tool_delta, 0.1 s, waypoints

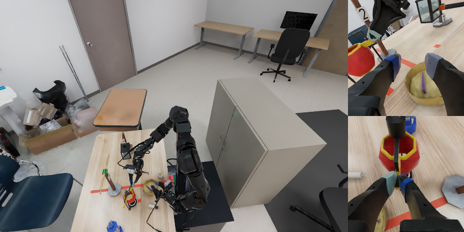R -257 982 469, -19 55 -81, -97 0 23, 6. L -129 1004 481, -82 -5 58, 52 35 77, 31. Camera 1116, 0 66 75, 100 0 0

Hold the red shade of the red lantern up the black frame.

R508498500501502500494 L500501501501500499501
